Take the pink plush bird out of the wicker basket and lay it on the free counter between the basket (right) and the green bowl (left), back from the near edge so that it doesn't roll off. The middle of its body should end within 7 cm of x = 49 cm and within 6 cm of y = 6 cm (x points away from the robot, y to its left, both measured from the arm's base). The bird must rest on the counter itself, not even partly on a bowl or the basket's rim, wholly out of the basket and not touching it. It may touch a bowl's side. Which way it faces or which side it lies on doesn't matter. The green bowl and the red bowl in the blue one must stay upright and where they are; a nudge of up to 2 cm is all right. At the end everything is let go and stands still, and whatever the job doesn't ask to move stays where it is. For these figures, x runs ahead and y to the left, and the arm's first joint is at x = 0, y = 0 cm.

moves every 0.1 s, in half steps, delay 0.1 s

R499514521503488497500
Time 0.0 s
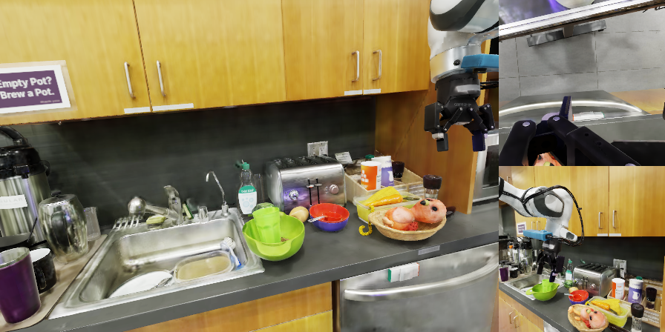C513 R613532381493596472402489485088e643452285

R499528543505478493500
R500546572510454487500
R501560595512436480500
R501564602514424476500
R500562604514418476500
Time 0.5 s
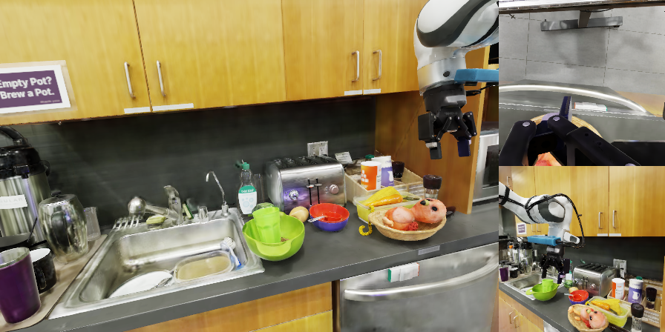C513 R613539389503597477407495465088e642450291

R499556602514416476500
R502552600515414474500
R502550597517414476500
R502552594517414476500
R502560591517414476500
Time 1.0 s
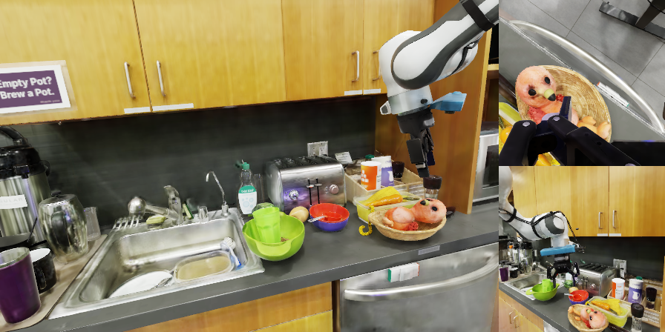C513 R613550406526596494437513423088e637445304

R504566590517414476500
R507574587513418479500
R509582586512424480500
R514576571508444488500
R520568556505464493500
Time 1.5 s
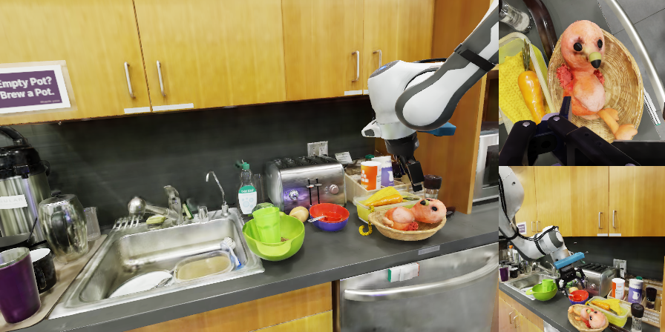C513 R613564423537590522488528405088e633444315

R518544534502480496500
R513522523502490499500
R506504516503494500500
R504494515504494502500
R504492515504496502500
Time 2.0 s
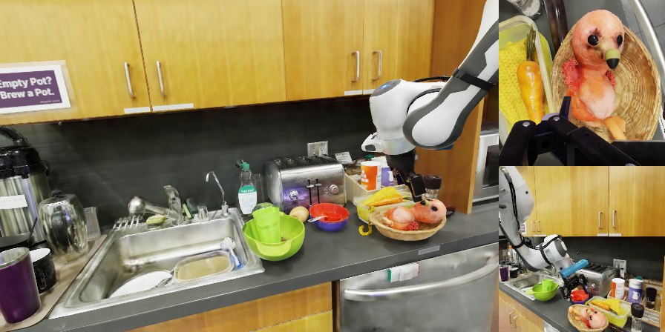C513 R615570426537590523494527404088e630444322

R506492513
R506494511
R506494508
R504496505
R501496502
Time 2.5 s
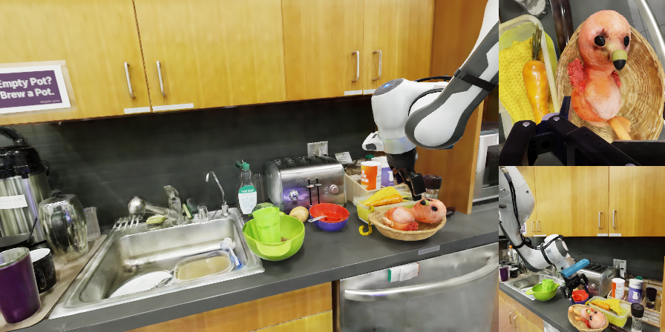C513 R616570428536590525496529404088e630444322

hold
hold
hold
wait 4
R508522506500500500488
R518542519500502500488
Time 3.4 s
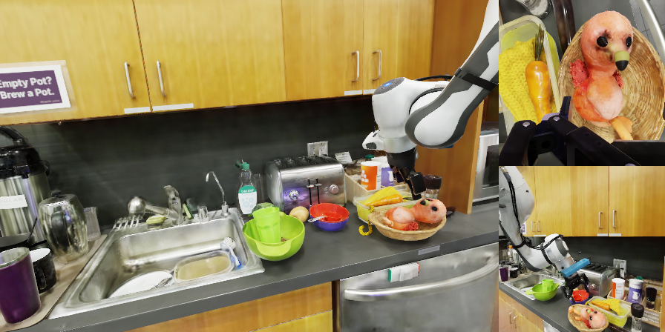C513 R616569428536590526496529404086e630444322

R530578530500504503491
R540612537499508506500
R542624538498508504500
R538622536497508503500
R525600537498506501500
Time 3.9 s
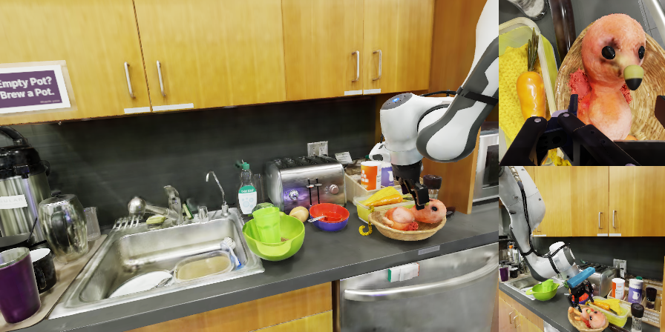C513 R623583432535590526495529404076e628446333

R515576534
R506550526
R501530520
R497516515
R497510513
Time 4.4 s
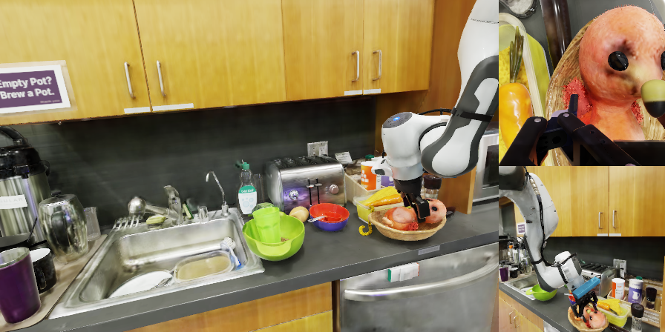C513 R625591435535590524495528404076e625448344

R498510510
R498510507
R498510504
R500508503
hold
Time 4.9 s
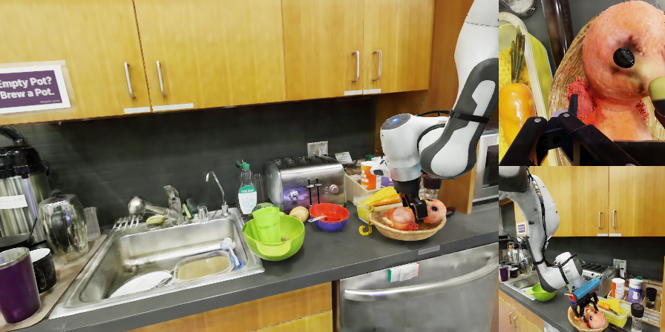C513 R625593436535590525493529404076e625449345

hold
hold
hold
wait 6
R502498499500500500460
R502498499500500500460
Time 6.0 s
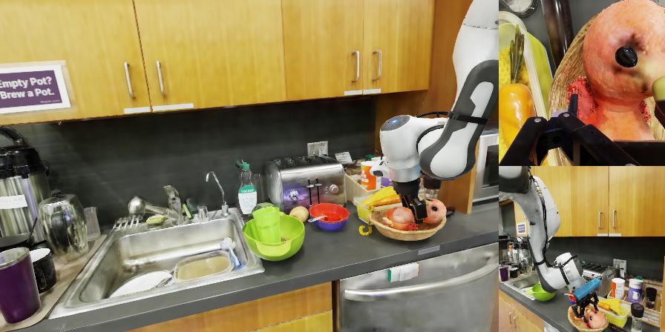C513 R625593436535590525493529404072e625449346

R502500499500500500460
R502502499500500500460
R500500500500500500460
R499500498500500500460
R495470497500500500460
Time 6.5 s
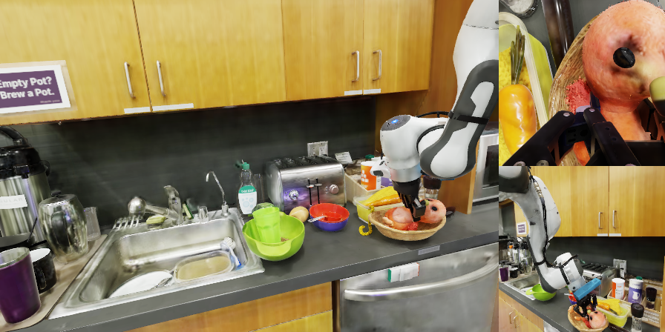C513 R625593436535590525493529405039e625449345

R492438496500500500461
R457394489489484506461
R427360477480468511490
R386368459470446517490
R361392444462432520490
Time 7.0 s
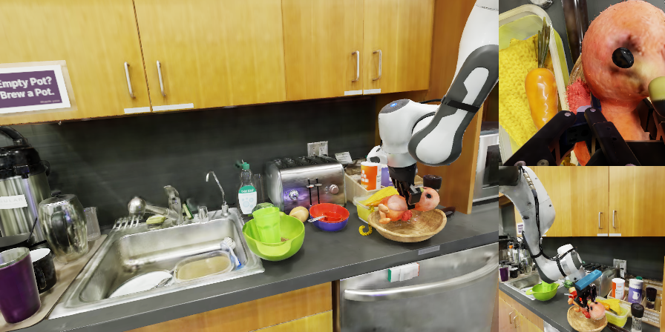C513 R618578439527593524503524403039e627447337

R349436436456424526490
R346470435453422525490
R345498444452420527490
R344512455452420527490
R340526460453424525490
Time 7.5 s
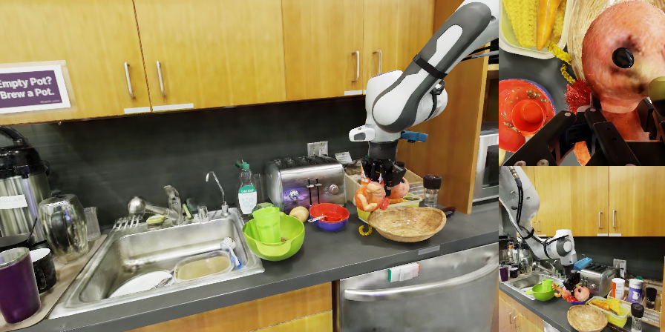C513 R593569430505599510541507409038e627445328

R338538467455428524490
R360540475464444519490
R381538481472458513490
R418528485481474508490
R446516485485484507490
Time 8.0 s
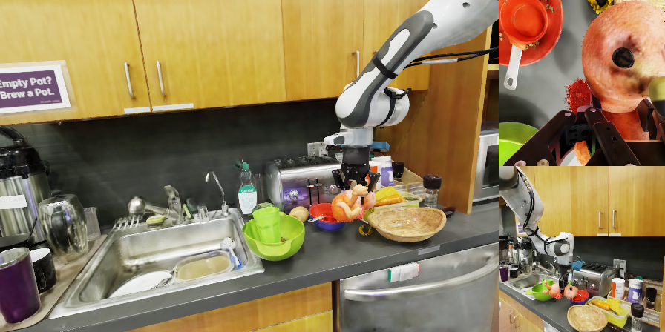C513 R571574425494599492570498429038e619447338

R465506485487492506490
R473500483488494505490
R476498483489496506490
R476498483491496505490
R479500487493496504490
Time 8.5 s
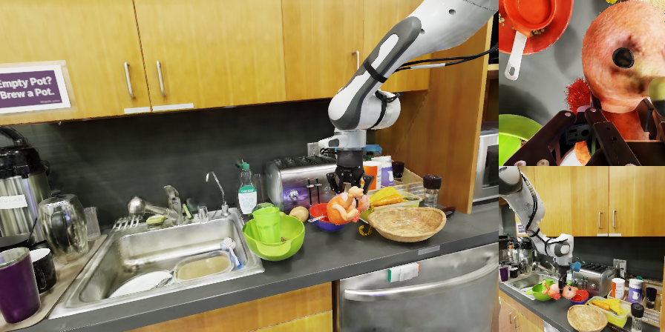C513 R567575425493599488573497432038e617448341

R484502490494498502490
R488504495
R496504498
hold
hold
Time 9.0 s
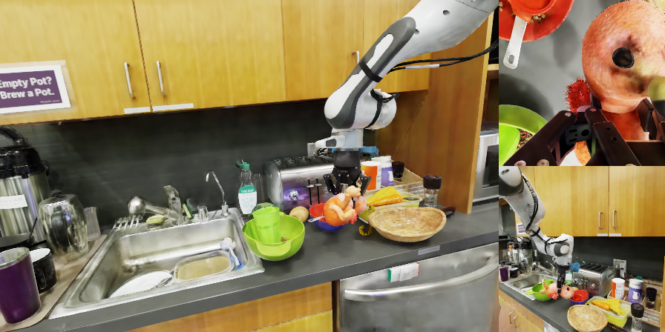C513 R565575424492599485574496433038e616449341

hold
R503496500
R503496500
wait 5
R493522495502496499490
R484546493503492500490
R481586490503488500490
R480624491504486502490
R485632494503488500490
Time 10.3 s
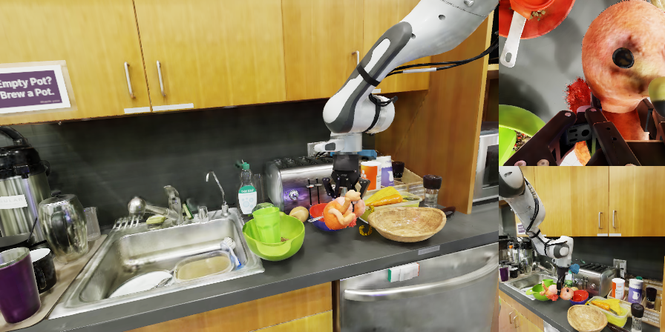C513 R564582423492599485576496436038e613450344

R490624498503492500490
R491594502
R493570504
R492540506
R492522506
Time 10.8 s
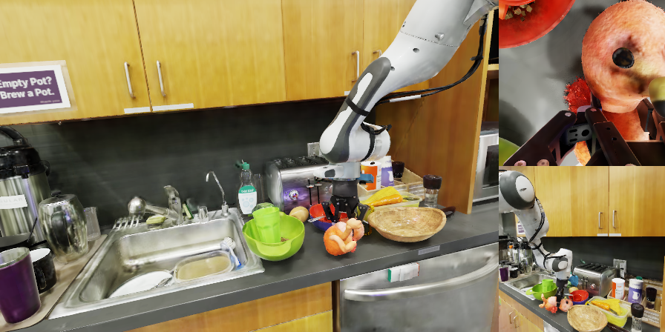C513 R563598421494598484578495438038e607455352

R492512506
R492510506
R492510506
R492510506
R495510504
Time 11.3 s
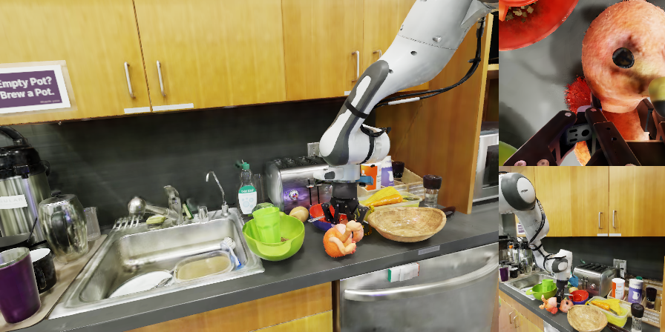C513 R563599422493599485578496438038e607455353

R498510501
R500508500
R502504499
hold
R502500499500500500532
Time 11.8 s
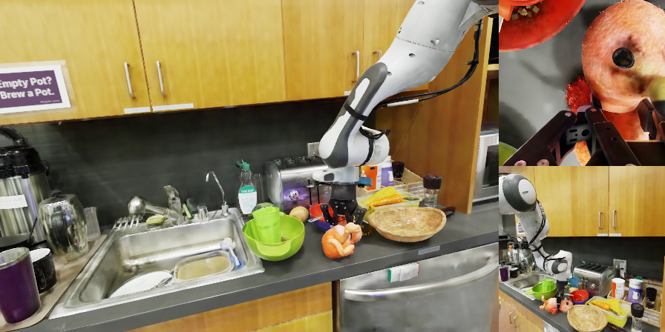C513 R562600422493599486579497438038e607456354

R502500499500500500532
R503486500500500500532
R504474502500500500524
R504438502500500500515
R505406503500500500506
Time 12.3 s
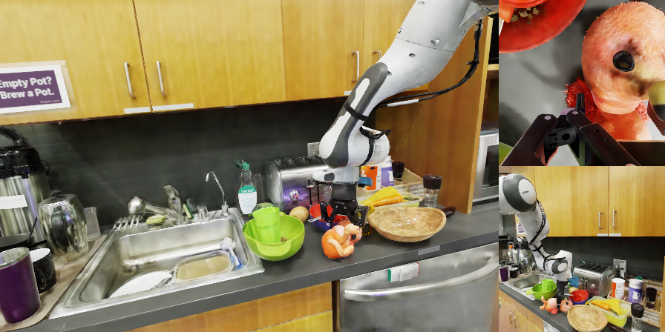C513 R562599423492599486578498438071e608455352

R504372499
R509350495
R511354491
R514368489498502494500
R515400487498502491500
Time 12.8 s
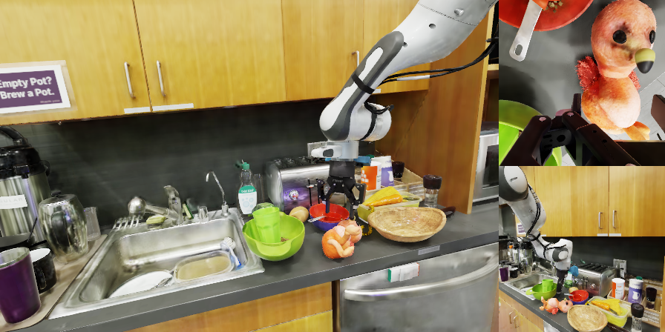C513 R560578424489599487579501439070e614450344

R517426486498504491500
R517456489497504490500
R516474492497504490500
R516484492497502490500
R515488493497502490500
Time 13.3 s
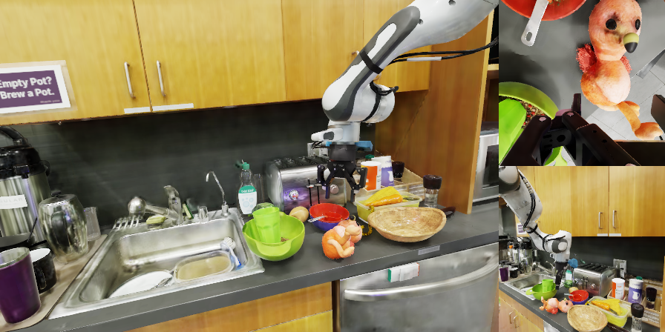C513 R560570423489599487579501439070e617448339

R513488494496502493500
R513488494496502493500
R510486497498502494500
R507488499
R506492501
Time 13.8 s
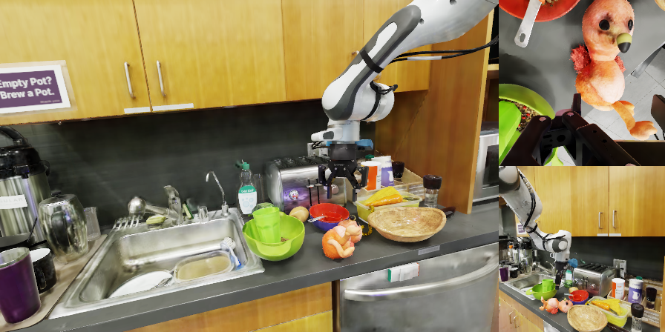C513 R562569422492599486579497438070e617448339

R503496500
hold
hold
R497502497
hold
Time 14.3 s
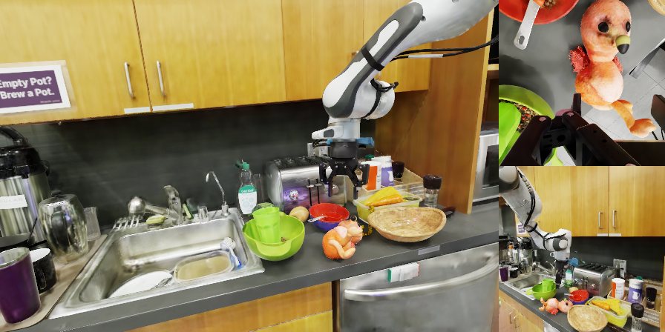C513 R562568422493599486578497438070e618447338

hold
hold
hold
hold
hold
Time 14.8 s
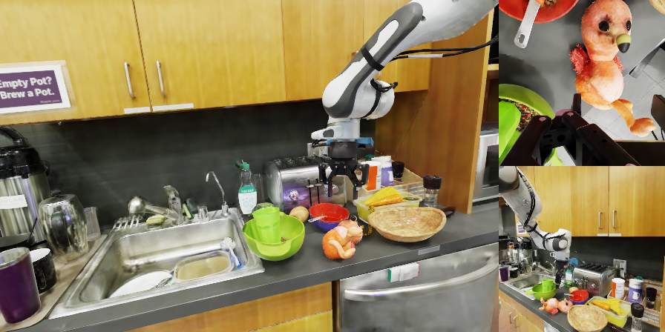C513 R562568422493599486579497438070e618447338

hold
hold
hold
hold
hold
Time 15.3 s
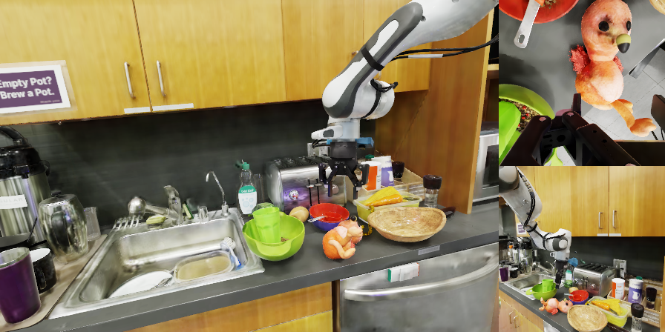C513 R562568422493599486579497438070e618447338

hold
hold
hold
hold
hold
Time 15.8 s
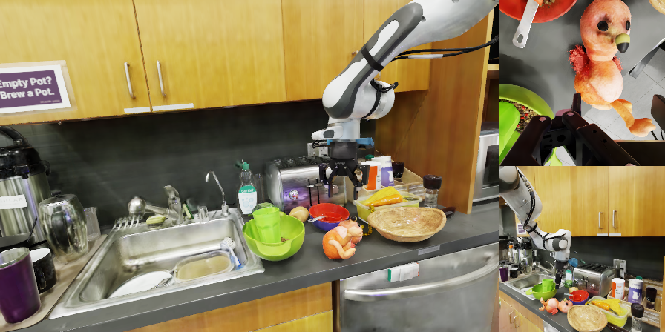C513 R562568422493599486579497438070e618447338

done
